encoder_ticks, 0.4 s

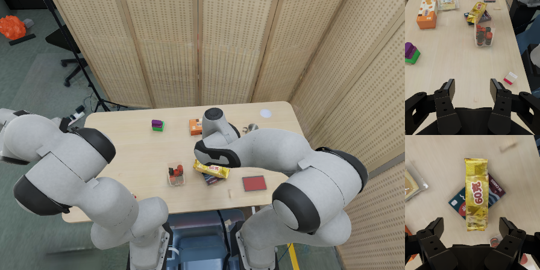R joints 28 -14 3 -154 -1 140 97, 348 -42 188, 2 -2 -100, -94 33 -3, 78. L joints 23 1 31 -122 -27 88 102, 329 499 291, 5 -68 -73, -100 -8 0, 51. Camera -154 20 1131, 55 -2 -84, -1 -100 2
2370,1888,2081,301,2036,3640,3148,78,2306,2062,2398,658,1739,3050,3211,51

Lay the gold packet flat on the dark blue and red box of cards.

2367,1870,2083,291,2063,3627,3120,78,2306,2062,2398,658,1739,3050,3211,51
